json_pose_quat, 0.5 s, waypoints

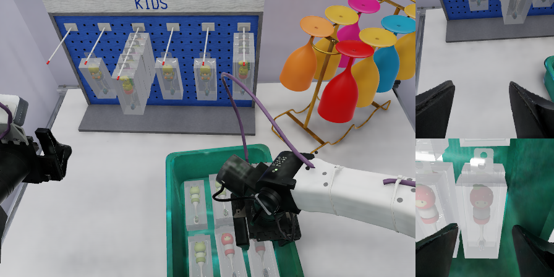R 167 -84 83, 23 2 -97, 12 -99 1, 63. L 266 325 276, 96 -11 -25, -11 -99 0, 66. Camera -122 -4 751, 65 5 -76, 2 -100 -4
{"right": {"position": [0.167, -0.084, 0.083], "rotation": [0.004, -0.992, -0.058, -0.114], "gripper": 0.063}, "left": {"position": [0.266, 0.325, 0.276], "rotation": [0.036, 0.790, -0.044, 0.610], "gripper": 0.066}}

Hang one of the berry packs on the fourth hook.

{"right": {"position": [0.167, -0.081, 0.058], "rotation": [0.001, -0.992, -0.061, -0.110], "gripper": 0.064}, "left": {"rotation": [0.036, 0.792, -0.043, 0.608]}}
